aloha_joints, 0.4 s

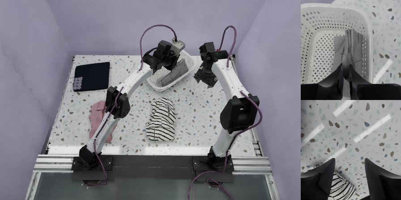R joints 10 105 101 -69 17 44, 381 -271 186, 31 -25 -92, -61 -80 2, 55. L joints -38 149 150 -34 8 4, 522 -124 173, 57 -62 -54, -72 -69 3, 9. Camera -163 11 970, 49 0 -87, 1 -100 0
[-0.661, 2.597, 2.624, -0.602, 0.148, 0.062, 0.10, 0.172, 1.827, 1.758, -1.211, 0.305, 0.761, 0.64]

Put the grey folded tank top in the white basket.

[-0.659, 2.639, 2.632, -0.641, 0.095, 0.077, 0.00, 0.172, 1.827, 1.758, -1.211, 0.305, 0.761, 0.65]
